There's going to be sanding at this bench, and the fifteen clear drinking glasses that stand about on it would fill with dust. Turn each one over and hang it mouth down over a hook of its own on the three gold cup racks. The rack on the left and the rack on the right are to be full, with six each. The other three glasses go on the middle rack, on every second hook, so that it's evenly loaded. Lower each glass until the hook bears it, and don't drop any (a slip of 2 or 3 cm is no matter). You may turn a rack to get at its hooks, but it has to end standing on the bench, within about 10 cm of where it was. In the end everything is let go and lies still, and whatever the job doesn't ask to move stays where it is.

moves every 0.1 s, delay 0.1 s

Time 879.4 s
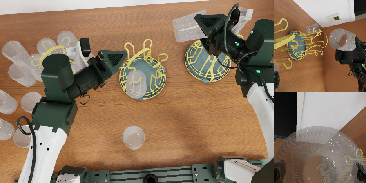C570 R542643358431518570526596502077 L488647331571527565540408495093

R466496475498503513490 L495489499497499485500
R476496479498503511490 L497492496497500488500
R477495482499505511490 L501493499497500488500
R475494484500506511490 L504493502498499487500
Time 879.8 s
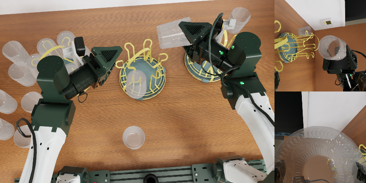C570 R529643353428510568515599501077 L487644333572518567527404496093

R468495482499505512490 L505493505497498485500
R480495486499505510490 L504500504494499488500
R482495492499506508490 L506504507493498488500
R477494495500507507490 L510505510494498487500
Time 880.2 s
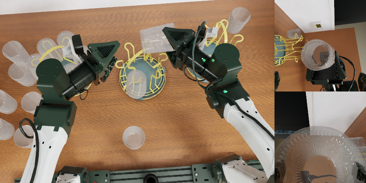C570 R518643348426506567507600499077 L487641335572508569517402494093

R470495496501506506490 L512506511494497486500
R477499499500506505490 L510508510493497488500
R494499504499507503490 L512508512493497491500
R505493504501507503490 L514506514495498494500
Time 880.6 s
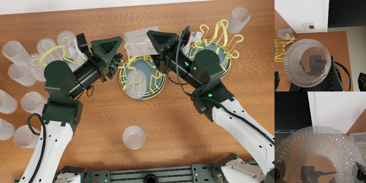C570 R507644346427504568503600498077 L491641338572501570505400497093

R507489502503505502490 L515505515496498496500
R506490500503504502490 L513501514498498497500
R505490500503503502490 L511494512501498497500
R505490499503503502490 L510488510502499497500
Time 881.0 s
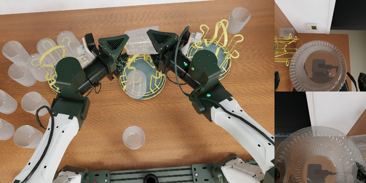C570 R508644347429503570502600498077 L495646343571504570503400502093

R504491499502502502490 L509487509502499497500
R503492498 L509488508502499497500
R502493497 L510489507502499497500
R502493497 L510489507502499497500
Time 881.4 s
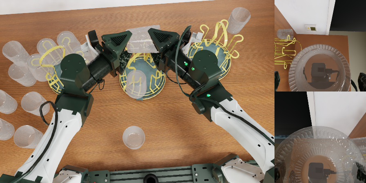C570 R508644348430503571502600498077 L497646345571503571502400503093

R501494497 L507489506502499498500
R500497497 L505488504503499498500
L504488502503500498500
L504489501503500498500
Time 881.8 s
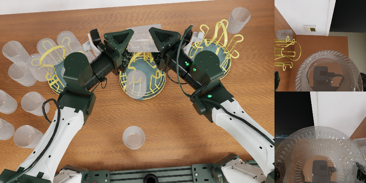C570 R509642347430501572500600500077 L498645346570502571501400502093

L504490501
L504490501
L503492501
L502494501
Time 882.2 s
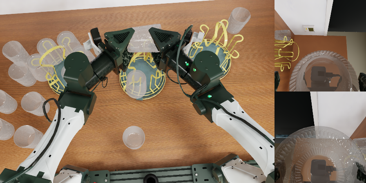C570 R508642347430501571500600500077 L498644346570500571500400500093

L501497500
hold
hold
hold
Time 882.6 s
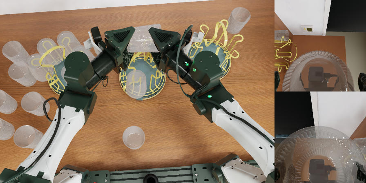C570 R508642347430501571500600500077 L499643346570500571500400500093

L500500500500500500460
L500500500500500500460
L500500500500500500460
L500500500500500500460
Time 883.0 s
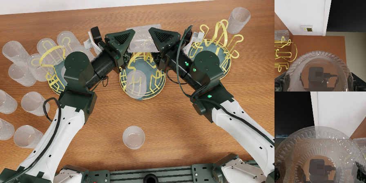C570 R508642347430501571500600500077 L499643346570500571500400500068

L500500500500500500460
L500500500500500500460
hold
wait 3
R500501500500500499517
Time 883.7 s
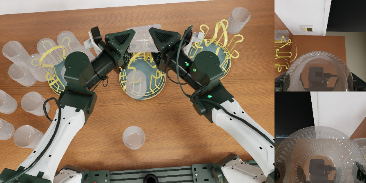C570 R509642347430501572500600500077 L499643346570500571500400500068

R500501500500500499517
R500501500500500499515
R499504502 L500498499
R499505502 L500497499
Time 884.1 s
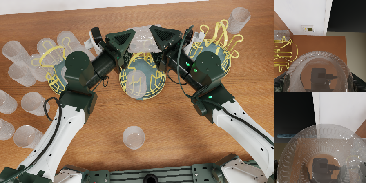C570 R509640347430499572500600501092 L499644347570500571500400501068

R499505502 L500497499
R513505501 L487498495
R528504500 L474499492501500501490
R539505503501499495500 L466500489502502506490
R543503506502498492500 L466501485503504511490
R541503508503497489500 L471501483506507516490
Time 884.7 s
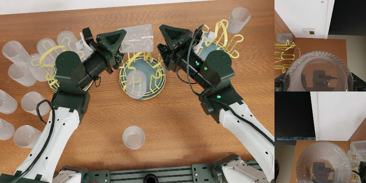C570 R520642349432502574503600500092 L489646346568506573503400505068

R538503509504495487500 L477496483509509517490
R536496510507494487500 L479487485512509517490
R535488512509493486500 L481480486514510517490
R523489510508494489500 L488478487514509513490
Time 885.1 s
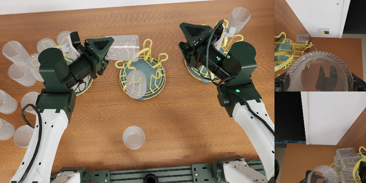C570 R534644353433511573515599499092 L480650344569519570519402508068

R524494512507494487500 L489480488515509514490
R528497515506494486500 L487484487513509514490
R537496520507495484500 L482485488512508516490
R527495515508495487500 L487483491513508513490
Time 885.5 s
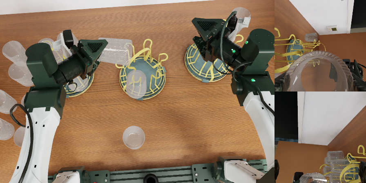C570 R544645358433518572527596501092 L474650342569527567532405504068

R527495514509495486500 L489483492514508514490
R530496516508495485500 L487488492511509514490
R539497521509496482500 L483492493510509516490
R528496516509496486500 L488491496511508512490
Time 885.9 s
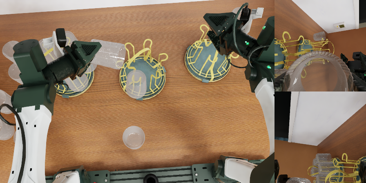C570 R554646362434526571540592504092 L469649340567534566546411499068

R528496516510495485500 L488493497511508513490
R531498517509495484500 L487495495509508513490
R539500522509496482500 L483495496509508515490
R541502523510496481500 L481495497510509516490
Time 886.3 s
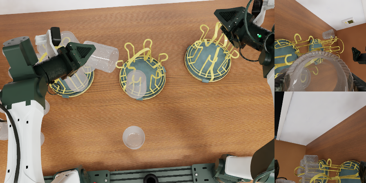C570 R562647366436531570551586508092 L465649339565540564556417494068

R541503523511496480500 L480495498511509518490
R540503522511496480500 L480496499511508518490
R540505521510496480500 L480497499511508518490
R542507522509496479500 L479498498510507518490
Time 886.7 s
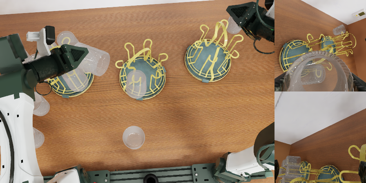C570 R574650372440538571565575514092 L459649337562548562568428488068

R543509522509497480500 L479499498509507517490
R544513523509498479500 L479499498508507517490
R544517522508498479500 L479500499508507517490
R543519522507498480500 L479500499508507517490
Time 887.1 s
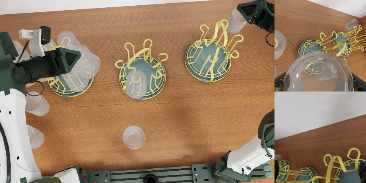C570 R586653379446544572577560521092 L452650336555556562579442482068

R542524521506498480500 L479501498507507517490
R541528519506499481500 L478501497506507517490
R540531518505499481500 L478501498506506517490
R531522514504500486500 L484500499505505512490
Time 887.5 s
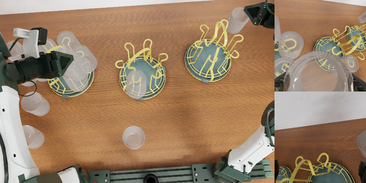C570 R597661384453550573586544525092 L445651335547563562588458476068

R529524514504500486500 L484501498505505511490
R528528514505499485500 L482502497504505511490
R531537515504499484500 L479502497504505513490
R526537510501500488500 L484501498504505510490
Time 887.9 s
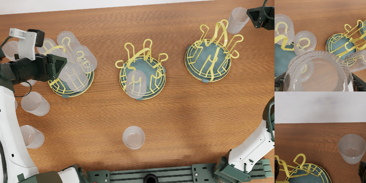C570 R603667389460552576592528529092 L440652335540567563592472472068

R522544508500501490500 L483502498504505511490
R519550507500501489500 L480503497503505512490
R518557506498501490500 L477505496503505513490
R515554504496501492500 L481504497503505510490
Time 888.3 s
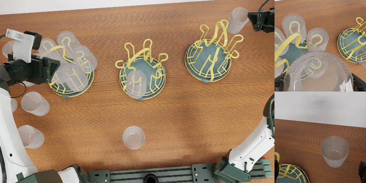C570 R609675393467552579594513531092 L433654334533570563594485468068

R510549505496501494500 L483506497503505509490
R507541506498500495500 L486507498503504507490
R505538506498500496500 L486509498502504505490
R503537505496500497500 L489512497501503504490
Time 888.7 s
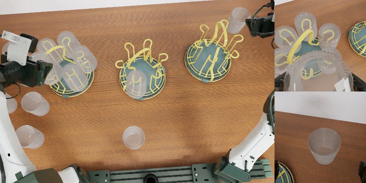C570 R612686395473554580595503530092 L427654333526572565594498466068

R501535504496500498500 L491513497500503502490
R499531504497500498500 L494513497500503501490
R499529503497500499500 L494511497
R499529502496500500500 L495511497500503500490
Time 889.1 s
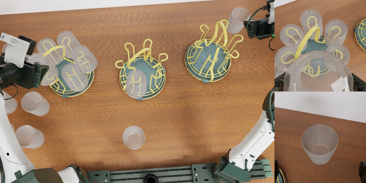C570 R613690397475554580595500530092 L424656333523573565593502464068

R499529502496500500500 L495510498
R499529502496500500500 L496510498500502500490
R499527501496500500500 L497510499
R499525499496500501500 L499510498
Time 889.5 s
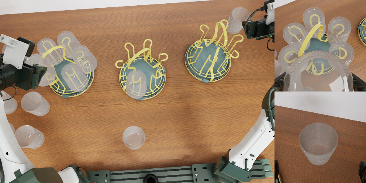C570 R613692398476555580595498530092 L423657333522573565593504464068

R499522498496500501500 L500508498
R499521498497500502500 L500507498499501497490
R499520499497500502500 L500507498500501497490
R499520498496499502500 L500506498500501497490
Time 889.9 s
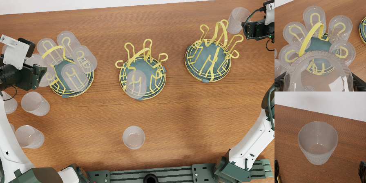C570 R613694398477555580596497529092 L422658333521573565593505464068

R499517498497499502500 L502505499500502497490
R499510499 L503502500500502498490
R499504499 L504501500
L503501500
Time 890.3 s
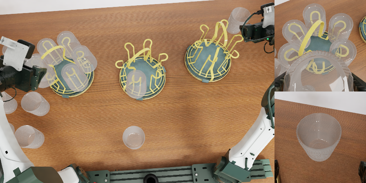C570 R612698398476557579596499530092 L422659332523573564593504463068

L502500500
hold
hold
hold
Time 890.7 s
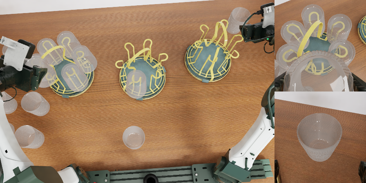C570 R612698398476557579595499530092 L422659332524573564593503462068

hold
hold
hold
R500503504 L500504501
R498506509 L500509501
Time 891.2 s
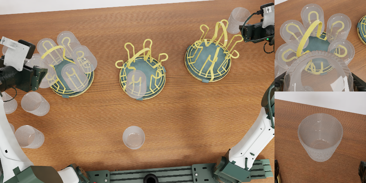C570 R612699398475557579595500530092 L422659332524573564593503462068

R497507513 L500513502499500501490
R496502517 L501514502499500502490
R496495521503501498500 L500513503499499503490
R497490523504502497500 L500514503498499503490
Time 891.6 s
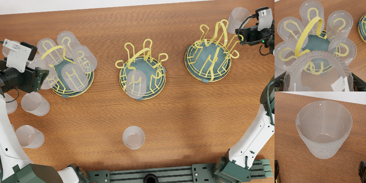C570 R610706399473559576595502532092 L422663332524574563593502462068

R499491523504502498500 L500514504498499504490
R500493522503503498500 L500514505498499504490
R501495522503503499500 L499521506497498504490
R500494522503503498500 L499527508495498505490
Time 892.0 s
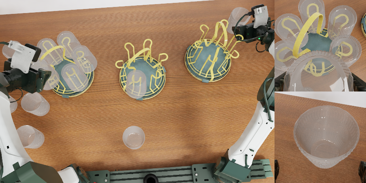C570 R608708404473559576595502532092 L422668334522575563592505462068

R500494522503503498500 L499534508494498505490
R499494522503503498500 L499537507493497505490
R500493521504503499500 L497535504494497504490
R500493520504503499500 L497530502495497502490
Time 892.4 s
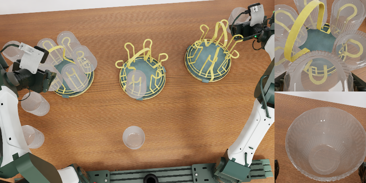C570 R607711408473559576595501532092 L423679336520578559592506461068

R501492518503503499500 L496525500496497502490
R502489515503503499500 L498516500497498502490
R502488514503502498500 L497513500498498501490
R502488513503502498500 L497512501
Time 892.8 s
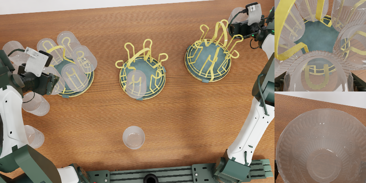C570 R607713410473559577595501532092 L422684336520580557592504462068

R502489513503502498500 L497513500
R501490512502502499500 L497513499498498500490
R500490512502502499500 L497511500
R500490511502503499500 L497511500499499500490
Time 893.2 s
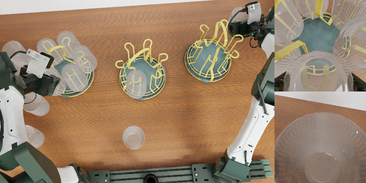C570 R607713412473558577595501532092 L422687336520580556592504462068

R500490511502503499500 L497511500
R501490510502503499500 L498508500
R502489510502502499500 L498505500
R503488509503502499500 L498503500
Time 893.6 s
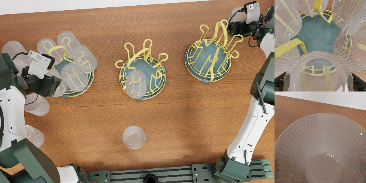C570 R606714412473559577595501532092 L422690336521581555592503461068

R503487509503502499500 L498503500
R502488508502502499500 L498503500
R502488508502502499500 L498503500
R502490506502502499500 L498503499
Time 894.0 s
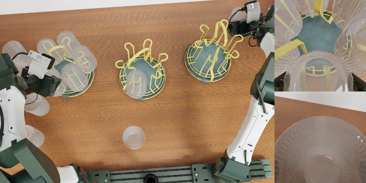C570 R606713413474558577595500532092 L422690337520580556592503461068

R501495504 L498503498
R500497502 L498503498
R501497501 L498503498
L498503498
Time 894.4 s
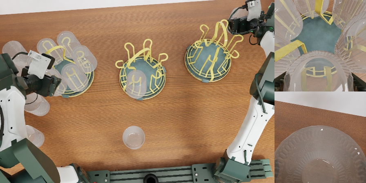C570 R607711414475557578595500530092 L422690337521580556592503461068

L498503498
L498503498
L498503498
L498503498
L498502498
L499502498
L499502498
L499502498
R500499500500500500460 L499502499499499500518
R500499500500500500460 L499502499499499500518
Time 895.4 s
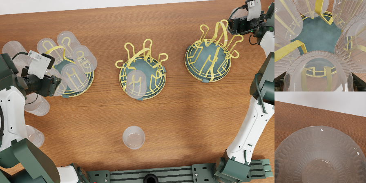C570 R607711414476557578595500530084 L422690337521580556592503461069

R500499500500500500460 L499502499499499500515
R500499500500500500460 L501495503
R500499500500500500460 L503494504
L503494504502501498500
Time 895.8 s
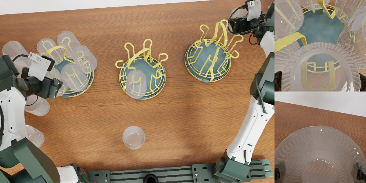C570 R607711414476557578595500530076 L421692335518582554593504463084

R500485500 L502482501503502498500
R499471500 L501469497503502499500
R499450499501500502490 L497453494504501497500
R498430500503500503490 L494440492506500496500
R496409500505501507490 L499434495507499491500
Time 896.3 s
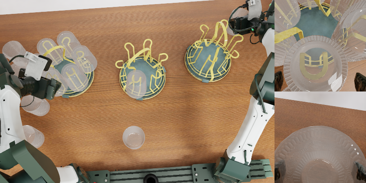C570 R606710412474563573595505529076 L421686332522584550593496465084

R497412504509501505490 L502449501509500494500
R498423506512500503490 L504468505509502497500
R494419501510499507490 L508468500505500492500
R490422494506499511490 L514465498504498488500
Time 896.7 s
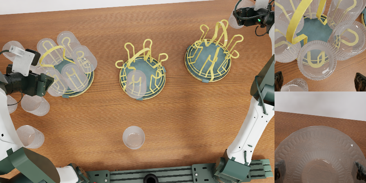C570 R605697413473563573596510527076 L421675330527581552594490466084

R491429497508499509490 L510469504506498491500
R489427496509499509490 L515476503504498490500
R486425492507500511490 L520476501503497488500
R488430493508499508490 L517477503504498491500
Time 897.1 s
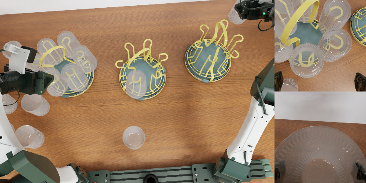C570 R602687411467562571594523524076 L424668330534577554593480470084

R485424491509500509490 L519477502504498489500
R481422485508500512490 L524475501504498488500
R484431487508499510490 L521477501504499491500
R482428485508499511490 L524475501505499490500
